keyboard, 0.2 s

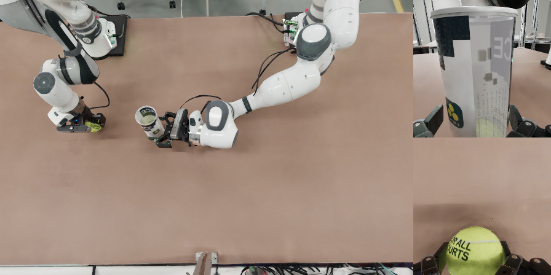R -524 1007 424, 0 100 0, -100 0 -2, 68. L -246 937 380, -96 19 20, 20 0 98, 85. Camera 1031, -2 94 34, 100 2 0

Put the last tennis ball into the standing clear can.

R> x40
